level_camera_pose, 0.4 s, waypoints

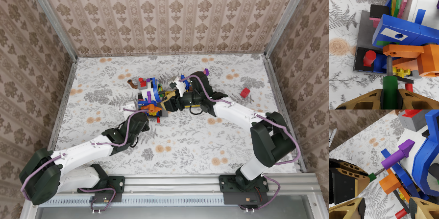R -20 763 468, -89 43 18, 36 39 85, 41. L -130 833 426, 16 60 79, 93 -36 8, 13. Camera 948, -3 87 49, 100 3 0
R495691367411543518536539585041 L467708357516560579593464508013

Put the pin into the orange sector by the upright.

R495691367411543518536539585042 L468707357517559579593463508000
